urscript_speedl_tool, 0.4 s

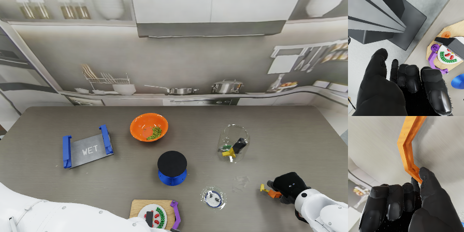R 365 663 277, 1 100 -1, -2 -1 -100, 10, tips -14 -138 173, -16 -165 171, -13 -137 112, 1 -131 102, 13 -132 90. L 17 598 33, 5 73 -68, 47 59 66, 30, tips -1 131 183, -3 176 182, 2 139 117, 13 138 106, 27 128 86. Camera 696, 0 70 71, 100 1 0

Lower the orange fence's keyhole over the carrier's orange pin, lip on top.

speedl(in_tool([0.001, -0.001, -0.026, 0.00, 0.00, 0.00]), a=5) # right
rq_move(255) # right
set_thumb([0.000, 0.000, 0.000]) # right
set_index([0.000, 0.000, 0.000]) # right
set_middle([0.000, 0.000, 0.000]) # right
set_ring([0.000, 0.000, 0.000]) # right
set_little([0.000, 0.000, 0.000]) # right
speedl(in_tool([0.000, 0.000, 0.000, 0.00, 0.00, 0.00]), a=5) # left
rq_move(168) # left
set_thumb([0.000, 0.000, 0.000]) # left
set_index([0.000, 0.000, 0.000]) # left
set_middle([0.000, 0.000, 0.000]) # left
set_ring([0.000, 0.000, 0.000]) # left
set_little([0.000, 0.000, 0.000]) # left
